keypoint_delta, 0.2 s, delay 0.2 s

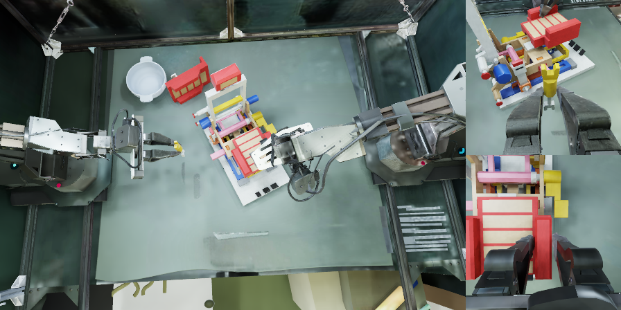R 94 722 225, -11 95 30, 89 -4 46, 20. L -148 717 207, 93 37 7, 7 3 -100, 14. Camera 861, -1 97 26, 100 1 0

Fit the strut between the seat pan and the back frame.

R499488498509499508473502490 L490516539497497555489506524
